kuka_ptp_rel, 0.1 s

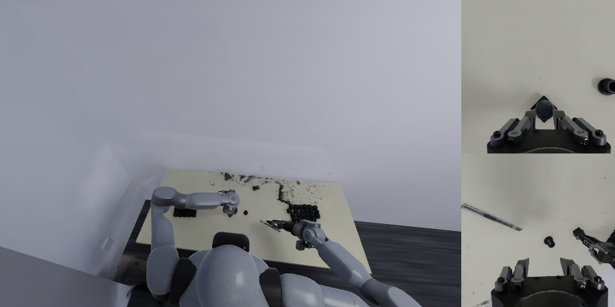R joints 27 -5 -86 122 -80 26 1, 381 -236 151, 44 56 -70, -33 83 45, 49. L joints -15 -66 72 -94 -150 16 -71, 451 15 34, 17 -2 -99, -6 -100 1, 25. Camera -71 4 1266, 65 4 -76, 9 -99 3

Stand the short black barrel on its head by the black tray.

R: GRIP(49.7)
L: PTP_REL {A1 -0.07, A2 0.02, A3 -0.05, A4 -0.07, A5 -0.10, A6 0.00, A7 -0.10}
L: GRIP(18.5)
